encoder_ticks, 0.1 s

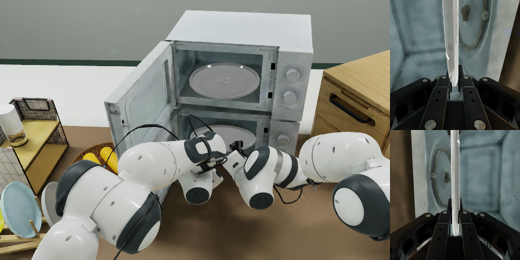R joints 10 32 20 -102 -151 146 64, 725 -12 111, 94 25 -24, 26 -3 97, 11. L joints -59 33 34 -104 124 152 -62, 743 112 108, 97 8 -25, -25 3 -97, 10. Camera -266 -16 967, 78 11 -61, 11 -99 -4
2164,2414,2274,889,329,3714,2780,11,1378,2421,2438,867,3456,3779,1348,10

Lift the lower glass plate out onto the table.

2168,2412,2273,902,344,3728,2761,0,1388,2416,2438,879,3471,3802,1344,0
